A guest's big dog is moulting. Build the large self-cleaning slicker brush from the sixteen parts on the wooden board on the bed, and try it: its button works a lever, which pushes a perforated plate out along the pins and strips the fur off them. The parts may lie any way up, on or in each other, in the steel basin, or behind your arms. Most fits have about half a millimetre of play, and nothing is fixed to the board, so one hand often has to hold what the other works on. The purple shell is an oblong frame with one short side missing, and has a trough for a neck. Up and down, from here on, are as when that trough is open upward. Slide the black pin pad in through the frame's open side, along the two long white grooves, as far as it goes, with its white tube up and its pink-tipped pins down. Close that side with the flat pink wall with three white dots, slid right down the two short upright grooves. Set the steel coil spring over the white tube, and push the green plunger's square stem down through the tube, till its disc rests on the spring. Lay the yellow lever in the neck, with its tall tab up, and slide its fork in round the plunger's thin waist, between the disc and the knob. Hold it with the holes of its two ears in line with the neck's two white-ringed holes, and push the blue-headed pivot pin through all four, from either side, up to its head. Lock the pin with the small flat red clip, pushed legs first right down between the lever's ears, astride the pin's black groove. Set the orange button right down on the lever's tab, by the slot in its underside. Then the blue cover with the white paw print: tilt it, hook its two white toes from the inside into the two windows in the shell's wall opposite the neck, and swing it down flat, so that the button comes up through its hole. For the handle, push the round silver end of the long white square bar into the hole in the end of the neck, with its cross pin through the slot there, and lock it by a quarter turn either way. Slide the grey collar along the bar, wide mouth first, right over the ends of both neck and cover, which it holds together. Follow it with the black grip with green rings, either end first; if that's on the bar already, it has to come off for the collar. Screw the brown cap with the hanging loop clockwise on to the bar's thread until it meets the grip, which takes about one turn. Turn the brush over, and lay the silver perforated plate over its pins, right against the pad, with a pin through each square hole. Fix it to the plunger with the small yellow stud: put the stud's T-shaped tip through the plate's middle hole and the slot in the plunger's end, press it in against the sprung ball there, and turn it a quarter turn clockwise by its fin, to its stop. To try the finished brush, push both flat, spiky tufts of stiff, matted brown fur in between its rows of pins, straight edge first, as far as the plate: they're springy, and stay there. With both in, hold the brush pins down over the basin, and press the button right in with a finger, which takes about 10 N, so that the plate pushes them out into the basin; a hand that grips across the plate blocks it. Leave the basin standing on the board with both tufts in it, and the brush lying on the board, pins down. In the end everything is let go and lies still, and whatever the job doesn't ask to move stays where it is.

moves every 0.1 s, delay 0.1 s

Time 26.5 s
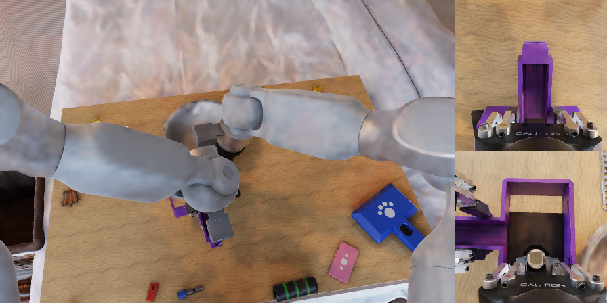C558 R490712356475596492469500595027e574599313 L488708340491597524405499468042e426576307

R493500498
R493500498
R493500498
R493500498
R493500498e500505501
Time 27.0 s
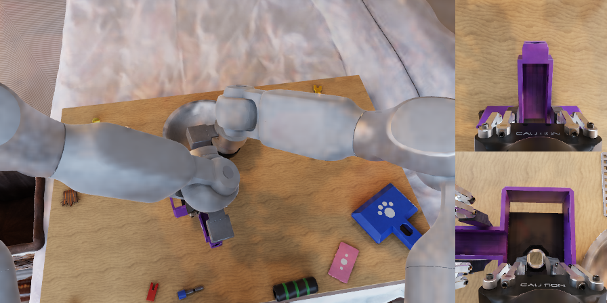C558 R486712355475596492469500595027e572599314 L488708340491597524405500468042e426576307

R494500498e500506501
R494500498
R495501498
R494501498
R493500498
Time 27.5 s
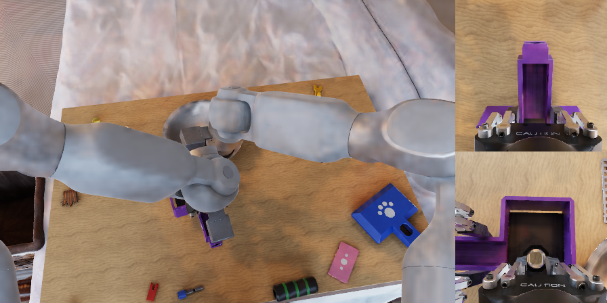C558 R484712354475596492469500595027e571601314 L488708340491597524405500468042e426576307

R493500498
R496500499
hold
hold
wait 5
R499500500501500500514
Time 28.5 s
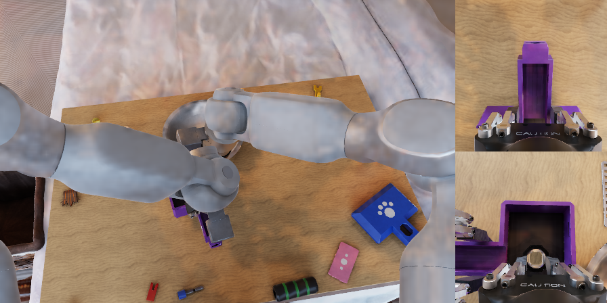C558 R482712353475596492469500595027e570601315 L487708339491597524405499468042e426576307

R499500500501500500513
R499500499500500500510
L498500500
L498500500
L498501500
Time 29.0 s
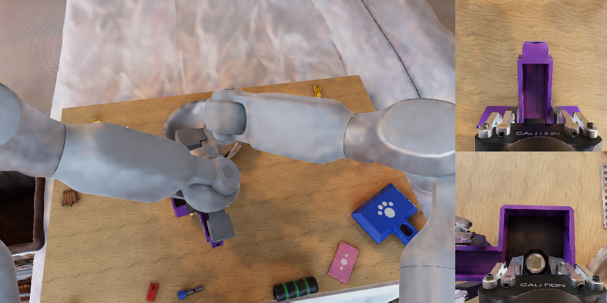C558 R482712353475596492469499595038e571600314 L488708340492597525405500468042e425576307

L498500500
R505487501 L488500494500491500490
R509473501 L478500488501483500490
R507478504 L473500484500481500490
R502491503 L474501482500482499490e477506495
R513495493500497500500 L478504486500485499490e481508496
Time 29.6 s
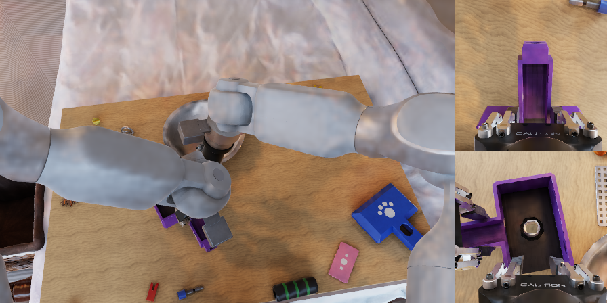C558 R484705354475596492469500595038e574596313 L478708335486596523417501445042e421577306

R526491487501494500500 L483509487499488499490
R534494485501493499500 L491510493500493500490
R534501481500492499500 L496509498
R531503482500493499500 L500509498
R532503482501493499540 L500507500
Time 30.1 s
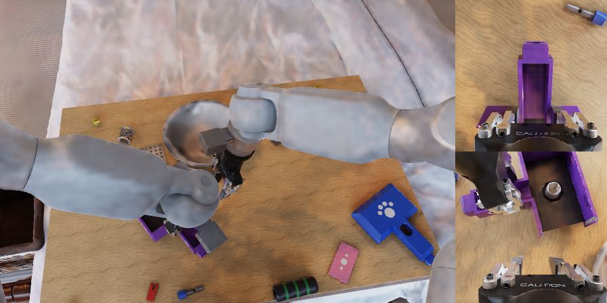C558 R498704346477597490458499591038e584592309 L473712331484596521423501436042e417580306

R532502481501492499540 L500504501e507495501
R532502482501492499533 L500502502e508493500
R531502482501493499514 L499500502
R532502481501493499505
R531503482501492499500
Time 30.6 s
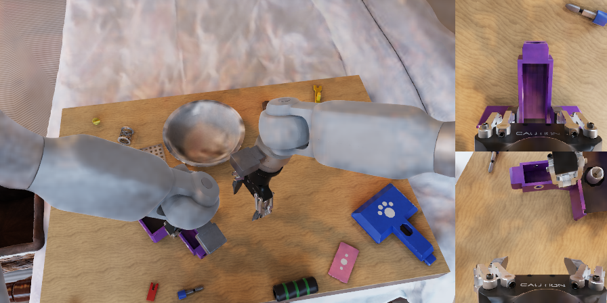C558 R514705337480597489446498584081e596589302 L473713331483596521423501436042e419579306

R531503482501492499500
R532502481501492498500
R532502481501493498500 Le506494499
R531502481502493499500 Le507493499
R532503481502492499500
